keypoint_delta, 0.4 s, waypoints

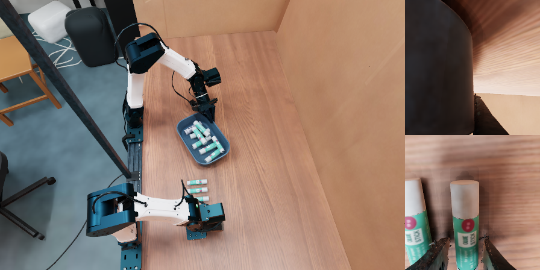R -25 1017 193, 6 100 1, 10 0 -99, 26. L 35 976 637, 35 66 -67, 82 13 56, 4. Camera 1034, -1 87 50, 100 1 0

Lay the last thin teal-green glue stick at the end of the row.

R505436509512499500517500509 L499503499493501497500502502
